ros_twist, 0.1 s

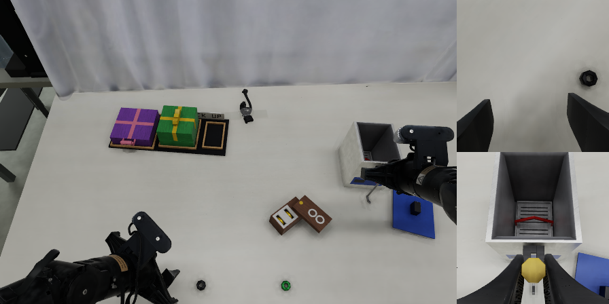R 391 -293 143, 64 -3 -77, -4 -100 0, 14. L 207 148 73, 35 -30 -88, -65 -76 0, 54. Camera 75 18 655, 56 3 -83, 5 -100 0

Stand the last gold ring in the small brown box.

right_twist: {linear: {x: -0.003, y: 0.004, z: -0.004}, angular: {x: 0.00, y: 0.00, z: 0.00}}
right_gripper: {position: 0.000}
left_twist: {linear: {x: 0.000, y: 0.000, z: 0.000}, angular: {x: 0.00, y: 0.00, z: 0.00}}
left_gripper: {position: 0.056}
